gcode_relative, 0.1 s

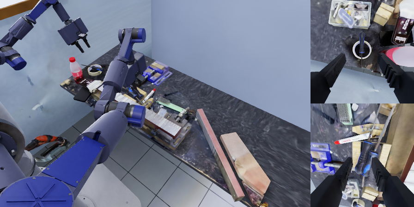R 595 10 120, 14 -6 -99, -99 -9 -13, 30. L 589 422 164, 13 -42 -90, -96 -29 0, 50. Camera 86 -555 806, 51 45 -74, 66 -75 0

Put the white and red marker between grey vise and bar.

T1 G91 G1 X5.8 Y-3.0 Z-2.3 A-1.1 B-0.9 C8.2 S29.4
T2 G91 G1 X0.0 Y0.0 Z0.0 A0.0 B0.0 C0.0 S49.8
